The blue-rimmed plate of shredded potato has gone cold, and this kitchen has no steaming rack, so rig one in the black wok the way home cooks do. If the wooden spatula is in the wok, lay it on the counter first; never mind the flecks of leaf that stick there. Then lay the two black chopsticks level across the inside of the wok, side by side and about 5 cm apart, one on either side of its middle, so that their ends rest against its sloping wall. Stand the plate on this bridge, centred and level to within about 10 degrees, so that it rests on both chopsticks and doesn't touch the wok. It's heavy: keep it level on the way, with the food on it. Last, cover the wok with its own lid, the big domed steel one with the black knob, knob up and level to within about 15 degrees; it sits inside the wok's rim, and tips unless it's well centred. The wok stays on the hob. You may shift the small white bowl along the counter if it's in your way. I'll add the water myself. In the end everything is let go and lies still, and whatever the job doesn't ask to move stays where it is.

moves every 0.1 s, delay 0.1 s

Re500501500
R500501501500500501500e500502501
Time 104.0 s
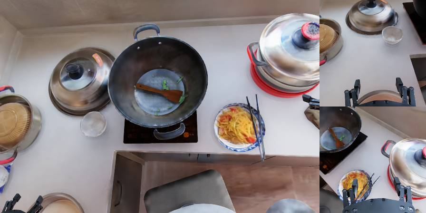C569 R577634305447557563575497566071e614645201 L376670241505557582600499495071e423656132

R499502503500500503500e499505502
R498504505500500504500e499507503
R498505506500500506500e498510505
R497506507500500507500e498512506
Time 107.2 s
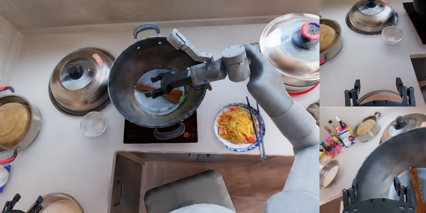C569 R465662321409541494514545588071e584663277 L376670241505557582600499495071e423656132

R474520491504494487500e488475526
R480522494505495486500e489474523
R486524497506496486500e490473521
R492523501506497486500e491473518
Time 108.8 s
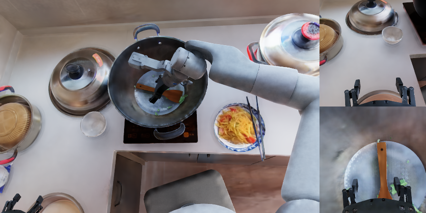C569 R470691334453587512530503595071e575629295 L376670241505557582600499495071e423656132

R507501508502501497500e499492501
R504501505e500495500
R501500503e500498500
hold
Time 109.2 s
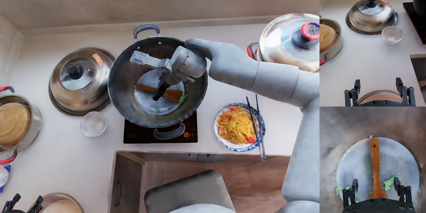C569 R472692336455588514531501595071e575627295 L376670241505557582600499495071e423656132

hold
hold
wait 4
R499504500501500499468
R498508500501500499468
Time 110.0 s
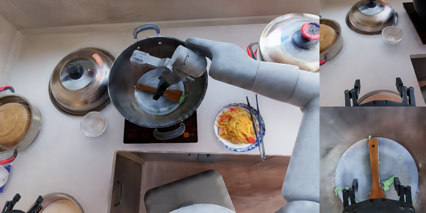C569 R472692337455588515531500595062e575626295 L376670241505557582600499495071e423656132

R498511499500500500478
R500508499499500500494e498491501
R500507500e497488501
R500505503
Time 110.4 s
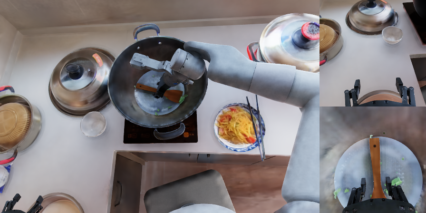C569 R471695337455588515531500595040e574626296 L376670241505557582600499495071e423656132

R498507500
R498507499
R499507499e497494501
R500507500e497492501
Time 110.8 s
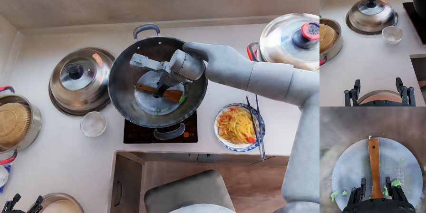C569 R470697336455588514531501595040e573624296 L376670241505557582600499495071e423656132

R500504502
R499504501
R499504500
R500504500
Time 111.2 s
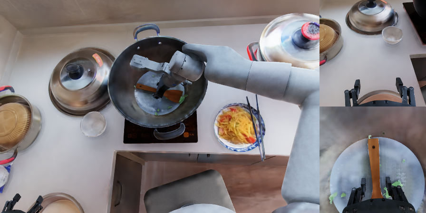C569 R470698337455588515531500595040e572623296 L376670241505557582600499495071e423656132

R500504500
R499504499e498494501
R499505499e498494501
R501503501
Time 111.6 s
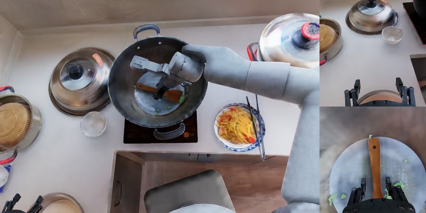C569 R470700337455588514531500595040e571622297 L376670241505557582600499495071e423656132

R500503501
R499503500
R499504500
R500505499
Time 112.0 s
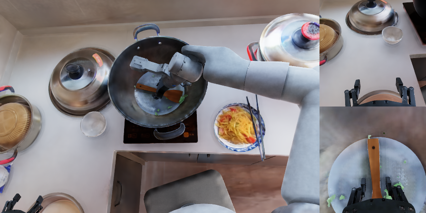C569 R469701337455588515531500595040e571622297 L376670241505557582600499495071e423656132

R500506499
R500505499
R500503499
R500502500e499496500
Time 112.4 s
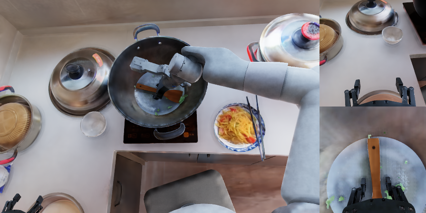C569 R469701337455588515531500595040e570622297 L376670241505557582600499495071e423656132

R500502500500500500460e499496500
R500500500500500500460
R500500499500500500473
R500501499500500500481
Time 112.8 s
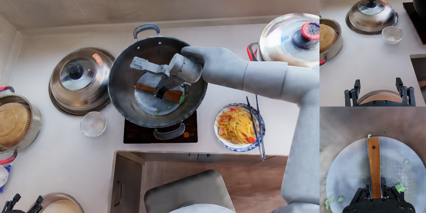C569 R469702337455588515531500595021e571621297 L376670241505557582600499495071e423656132

R500501499500500500481
R500501500500500500481
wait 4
R505488508501503501490e506496498
R517459526504511504490e521488492
R533423544508519508490e538480484
R544403546510521510490e546478477
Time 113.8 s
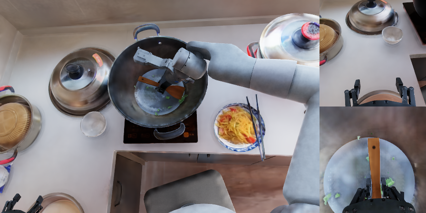C569 R476688346454585525545498589021e577618294 L376670241505557582600499495071e423656132

R545408535510518509490e542483475
R532437519507511506490e528490482
R514472507503504503490e513496491
R503493501
